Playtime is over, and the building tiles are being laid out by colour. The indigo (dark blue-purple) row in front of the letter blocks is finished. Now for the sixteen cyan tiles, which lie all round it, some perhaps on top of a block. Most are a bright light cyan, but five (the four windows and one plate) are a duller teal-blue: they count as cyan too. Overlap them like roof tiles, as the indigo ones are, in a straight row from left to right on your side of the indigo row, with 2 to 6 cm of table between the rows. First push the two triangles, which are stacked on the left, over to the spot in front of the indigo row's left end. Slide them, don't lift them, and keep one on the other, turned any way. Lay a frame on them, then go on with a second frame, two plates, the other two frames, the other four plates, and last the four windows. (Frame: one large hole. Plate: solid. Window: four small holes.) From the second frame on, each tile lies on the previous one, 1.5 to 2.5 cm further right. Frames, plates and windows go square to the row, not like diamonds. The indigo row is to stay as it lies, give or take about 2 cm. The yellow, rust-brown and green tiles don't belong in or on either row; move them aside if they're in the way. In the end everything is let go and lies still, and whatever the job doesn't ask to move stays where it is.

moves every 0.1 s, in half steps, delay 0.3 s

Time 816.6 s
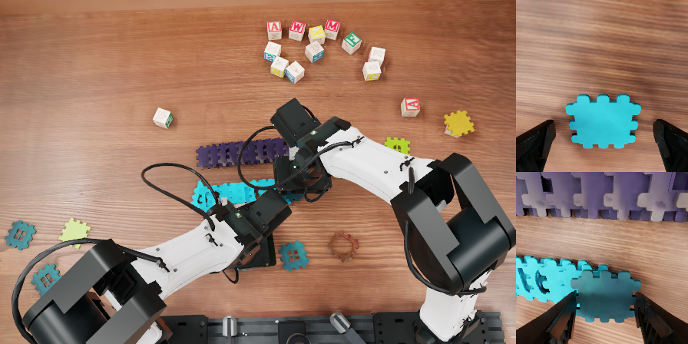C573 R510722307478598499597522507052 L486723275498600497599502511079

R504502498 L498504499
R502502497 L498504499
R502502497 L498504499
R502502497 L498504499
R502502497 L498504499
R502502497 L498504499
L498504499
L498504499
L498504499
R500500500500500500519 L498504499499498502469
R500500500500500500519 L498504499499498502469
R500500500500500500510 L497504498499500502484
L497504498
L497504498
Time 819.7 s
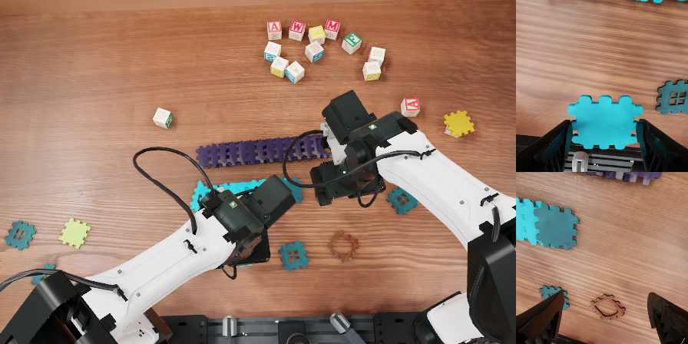C573 R535708300487599497595514526075 L488706277495600496599505511052

R589484488509466489505 L564488571507504509500
R589488488509466489505 L566494572507506509500
R583492487508468491500 L559502566507506509500
R570496488508472491500 L549506558505506508500
R559496491507474492500 L540504545506504506500
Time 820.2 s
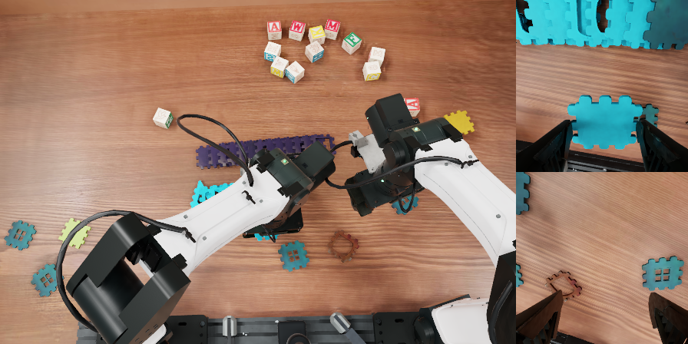C573 R552708297494600498591507541079 L500707289486599493598514510052

R538494495506480494500 L529496534507504504500
R532494498507486497500 L526494530508504502500
R529498499505490499500 L525496529507504500500
R529498501505492499500 L525498529507504500500
R525498501508492498500 L521498527506504501500
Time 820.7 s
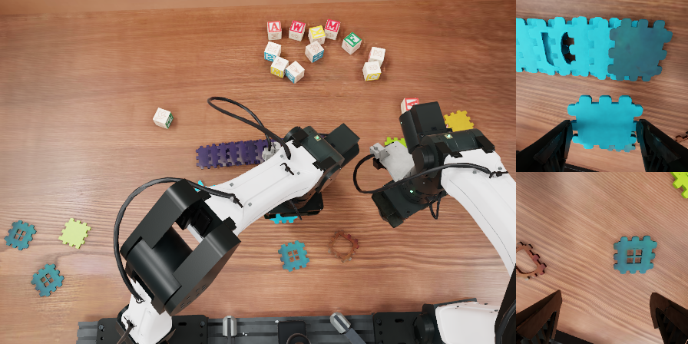C573 R562709294498600497586503551079 L506711296481598492598519509052

R522496502508494498500 L523496528507504500500
R522496502507494500500 L522494525507504500500
R523494504507496500500 L521494524507504500500
R521496503507494500500 L519494523507504500500
R514494504505496499500 L515492521507504500500
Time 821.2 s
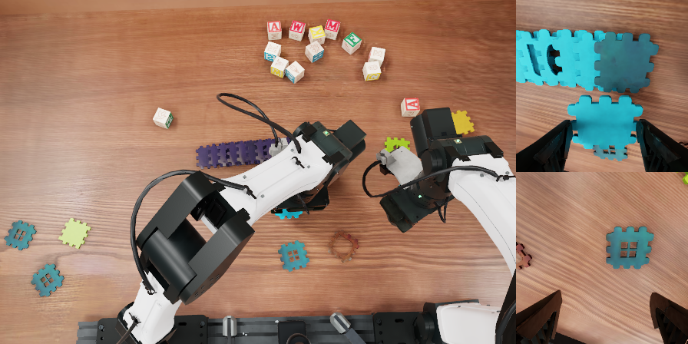C573 R566711293499600497585502553079 L509713298480598492598520509052

R509490505505496499500 L513488517507504500500
R508488507507498500500 L513486517507504500500
R506488506507498500500 L511486516505504499500
R506488506507498500500 L512486514505504499500
R506488506507498500500 L511486513505504499500
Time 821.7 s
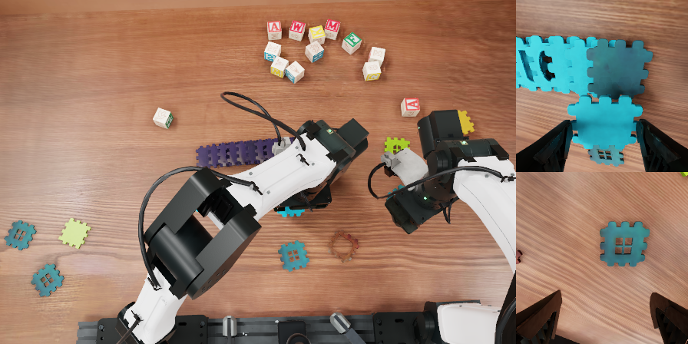C573 R568712293499600497584502555079 L510714300480598492597521509052

R506490506 L509488512505504499500
R503494502 L506492506
L503496502
hold
hold
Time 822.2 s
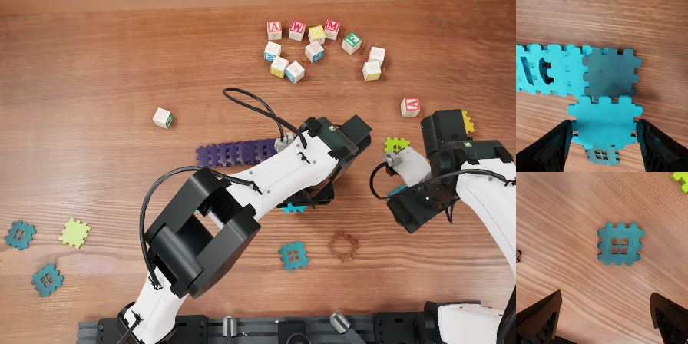C573 R569711293500600500583500555079 L511713301481598494598520508052

hold
hold
R500524516 L508512514
R500544528 L515522525
R500556523 L516528531
R501546503488500500500 L508522521
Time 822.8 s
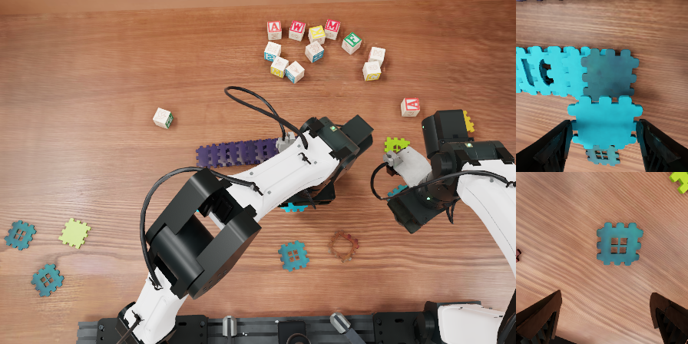C573 R569711295500600503583499556079 L512713302481598495598520507052

R499538502491500499500 L506520517
R499536506493500500500 L503518518
R500538504493500500500 L503522518
R498536499493500500500 L501522517
R499528497493500500500 L500516516
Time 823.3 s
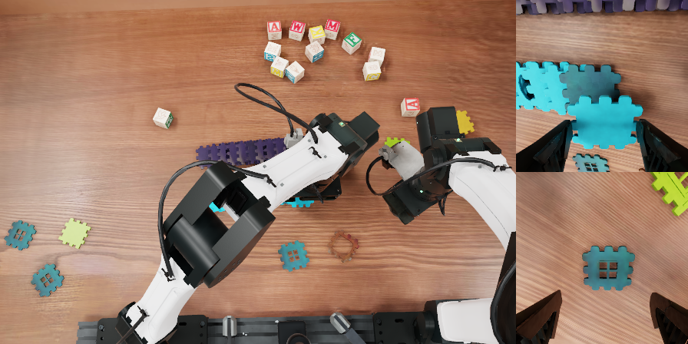C573 R569719300500600504583498556079 L515717305480598495598520506052

R499526497493500500500 L498512515
R499526497493500500500 L496512514
R498526499493500500500 L496512514
R499524495493500500500 L495512513
R499522495493500500500 L493510512
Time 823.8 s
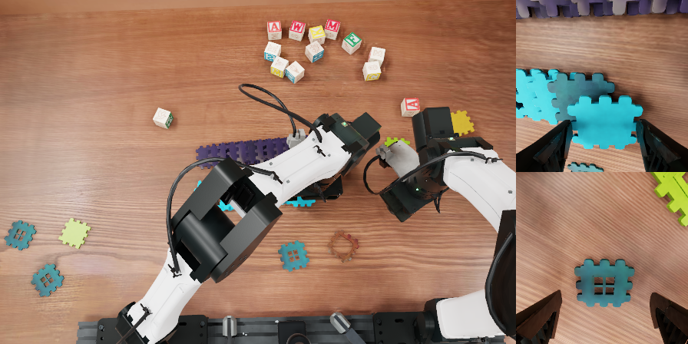C573 R569722301500600503583499556079 L516720306479598494598521505052

R498522496493500500500 L493508512
R499520495493500500500 L493506512
R499516495493500500500 L494506510
R499512495 L493504508
R499512495 L496504502
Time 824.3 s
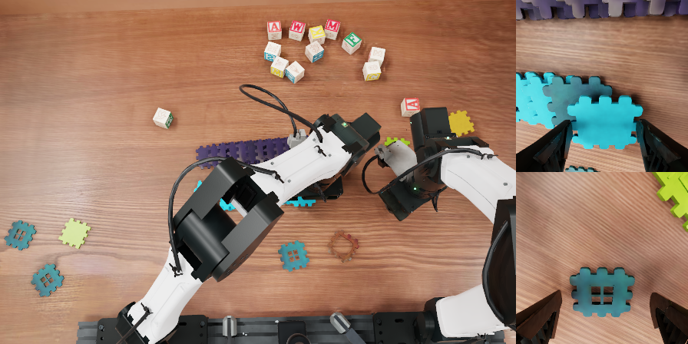C573 R569725302500600502583499556079 L516721306480598495598520505052

R499512495
R499512495
R499508497
hold
hold
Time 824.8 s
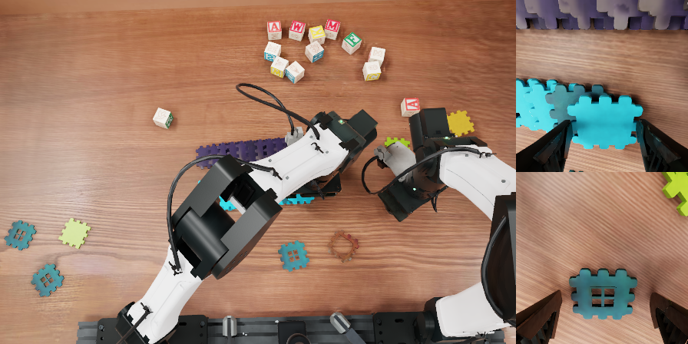C573 R569726301500600500583500556079 L516721307480598495598520507052

hold
R499504502500500500493
R499506502500500500493
R500506500500500500472 L498500499500500500518
R499506497500500500475 L498502499500500500518
R500506496498500499488 L498500499499500502510
R499506495
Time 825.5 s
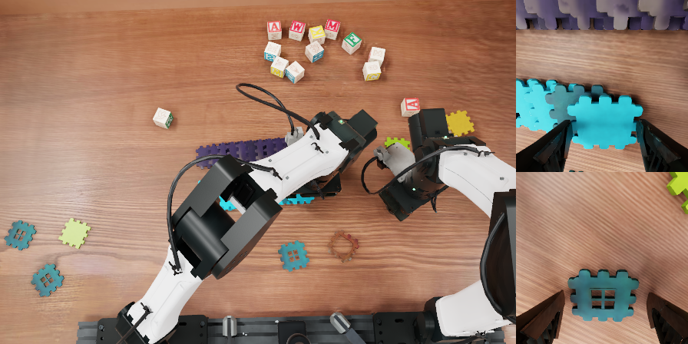C573 R569726302500600501583500556067 L516721307480598495598520507055

R499506495
R499506495
R500488504506502501507 L504482505505500496507
R500470516513502501500 L509466508507500492507
R499444506513502501500 L502438504507500492500
R499418497513504501500 L496412500507500492500
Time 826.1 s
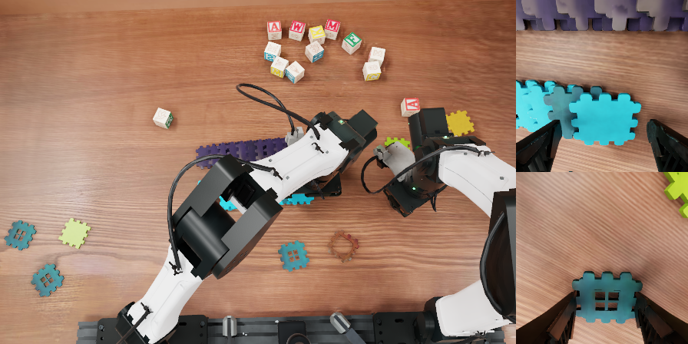C573 R569726302500600501583500556052 L516721308480598495598520507070

R491402492509512505500 L479394497508502491500
R482400499509518508500 L471390499510502487500
R456414515510526511500 L446414493509504489500
R432428520508530514500 L424446483503506495500
R411452524504534516500 L415472479499510497500
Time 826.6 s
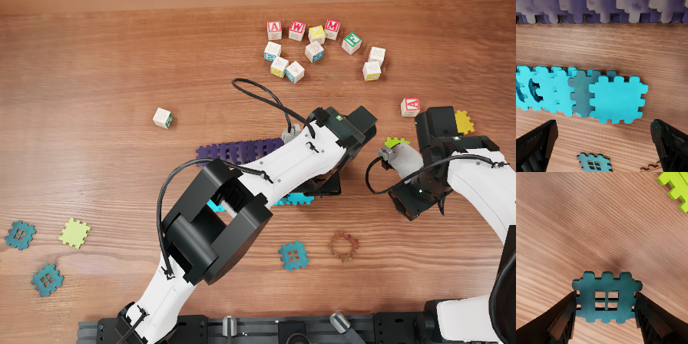C573 R569715298499600500585501553052 L513710307482598496598518507075

R406466525501538517500 L415482482500512496500
R402478523499540518500 L415482482501514494500
R403486519493540519500 L415480482501516494500
R401492517493540519500 L415482482501518494500
R400494519493540519500 L416484480501518494500
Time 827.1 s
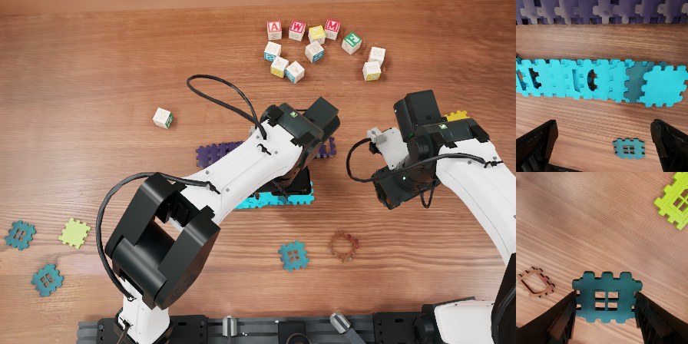C573 R554708302493600501592506539052 L496706304483598496598517506075

R402504516493540519500 L417486478501518494500
R402512516496540519500 L417488478501518494500
R408520510495536516500 L419488479501518494500
R410526507495530513500 L419490479501520494500
R439514505496522511500 L420490478501520494500
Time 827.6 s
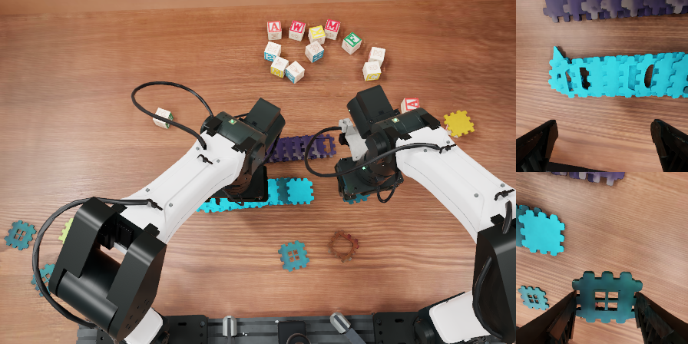C573 R536711304485599498597515520052 L478705301485599496599515500075

R462498505498516508500 L420492478501520494500
R479486508502510508500 L423494477500522493500
R480484509503506507500 L425494478500522493500
R480484509503502507500 L425496478500522493500
R483484509504502505500 L427496477501522491500
